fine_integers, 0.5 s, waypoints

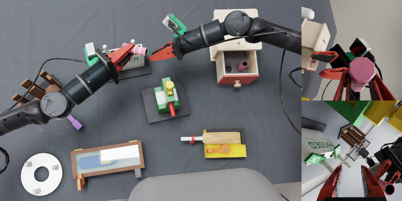R 493 14 217, -8 91 -41, -63 28 73, 34. L 489 81 281, 57 -82 -8, 22 6 97, 20. Camera 211 64 921, 22 -3 -98, -12 -99 0
49267,1418,21724,-8596,22531,14980,3427,48941,8056,28117,15183,6594,2991,1978

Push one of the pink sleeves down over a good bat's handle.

49285,1404,21697,-8585,22535,14978,3438,51586,10563,28281,18685,-5029,8873,0
